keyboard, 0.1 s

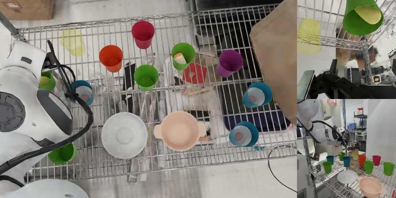R -332 698 291, -27 77 58, -92 -3 -39, 89. Camera 855, 0 97 26, 100 0 0

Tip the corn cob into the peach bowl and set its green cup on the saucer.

> f2
